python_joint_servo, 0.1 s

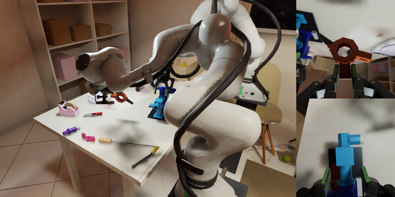R joints 4 38 53 -112 -19 150 -39, 375 92 148, -9 39 -92, 97 22 0, 57. L joints -88 65 94 -134 -109 79 -68, 532 269 198, 18 -71 -69, 91 38 -15, 23. Camera -104 936 642, 49 -73 -48, -83 -55 -1
right.servo_j([0.061, 0.661, 0.924, -1.952, -0.336, 2.610, -0.687])
right.gripper.move(0.057)
left.servo_j([-1.537, 1.138, 1.640, -2.338, -1.901, 1.381, -1.195])
left.gripper.move(0.023)

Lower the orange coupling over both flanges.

right.gripper.move(0.056)
left.servo_j([-1.465, 1.242, 1.572, -2.377, -2.020, 1.331, -1.320])
left.gripper.move(0.000)
